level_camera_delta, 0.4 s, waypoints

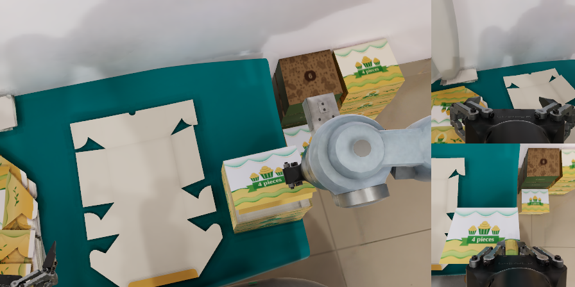R 146 862 234, -4 98 17, 97 0 23, 19. L -306 824 120, 4 57 82, 100 0 -5, 104. Camera 1401, 0 95 32, 100 0 0

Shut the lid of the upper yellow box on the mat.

R500522494499500500501
